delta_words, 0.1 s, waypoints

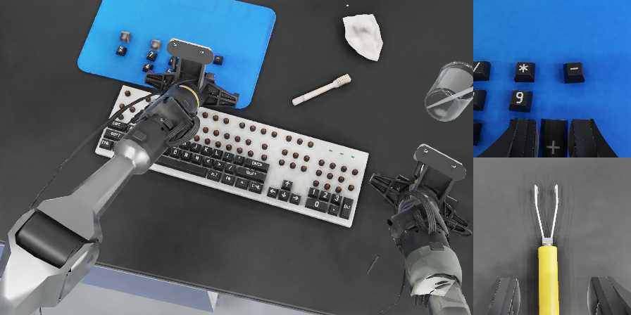R 307 944 306, 30 82 49, 87 -2 -50, 37. L -66 943 526, 17 67 72, 96 5 -27, 16. Camera 990, 0 93 36, 100 0 0

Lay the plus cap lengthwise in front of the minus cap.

R left 9 up 29 near 13 tipaway 1 cw 1 open 1 L right 13 up 23 away 5 tipaway 4 cw 2 tipright 4 close 16
